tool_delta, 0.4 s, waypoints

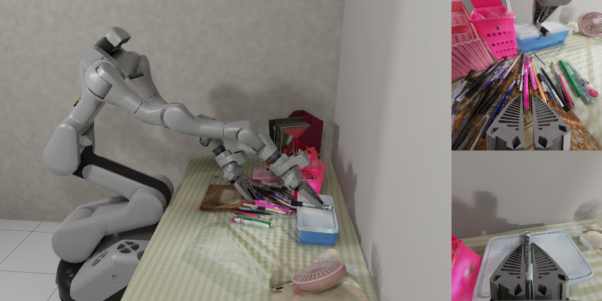R 362 780 1542, 70 68 -21, -29 0 -96, 18. L 116 858 1746, 56 76 -32, -50 0 -87, 21. Camera 880, 0 34 94, 100 0 0

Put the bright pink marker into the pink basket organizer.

R502498500501500500515 L499498499500500500479
